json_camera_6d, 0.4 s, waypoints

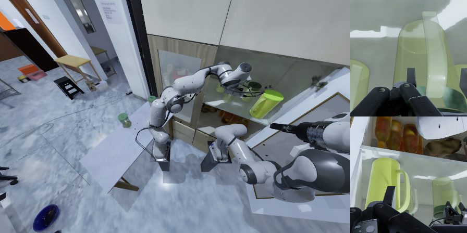R 526 58 516, 18 0 98, -96 -21 18, 89. L 500 -218 933, 25 21 95, -87 -38 31, 52. Camera 1104, -1 -63 -78
{"right": {"position": [0.526, 0.058, 0.516], "rotation": [-0.205, 0.978, 0.042, -0.961, -0.209, 0.180], "gripper": 0.089}, "left": {"position": [0.500, -0.218, 0.933], "rotation": [-0.428, 0.900, -0.081, -0.868, -0.384, 0.315], "gripper": 0.052}}

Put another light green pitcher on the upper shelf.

{"right": {"position": [0.526, 0.058, 0.516], "rotation": [-0.204, 0.978, 0.042, -0.961, -0.208, 0.180], "gripper": 0.089}, "left": {"position": [0.357, -0.195, 0.898], "rotation": [-0.286, 0.944, -0.167, -0.945, -0.249, 0.213], "gripper": 0.052}}
